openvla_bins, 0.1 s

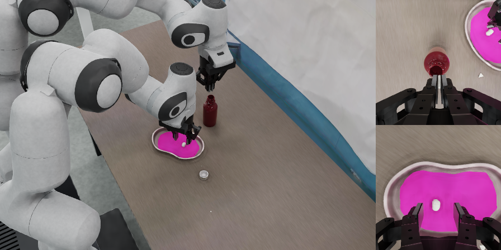R -20 46 1349, -1 64 77, -91 -32 27, 40. L 76 -135 1318, 1 65 76, -91 32 -26, 4. Camera 1105, -1 -65 -76

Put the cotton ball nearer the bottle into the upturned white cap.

128 129 130 128 128 128 119 128 128 128 128 128 128 0
